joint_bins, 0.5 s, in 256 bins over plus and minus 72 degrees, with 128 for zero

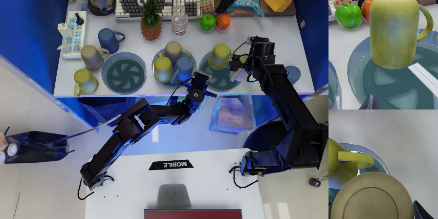R joints -2 84 60 -24 4 6, 407 -332 149, 64 -12 -76, -18 -98 1, 77. L joints -59 139 80 44 -29 -7, 397 -170 54, 85 -46 -25, -47 -88 3, 0. Camera -35 27 925, 32 -2 -95, -7 -100 0

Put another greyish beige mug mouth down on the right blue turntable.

126 130 127 131 116 114 189 128 128 128 128 128 128 0
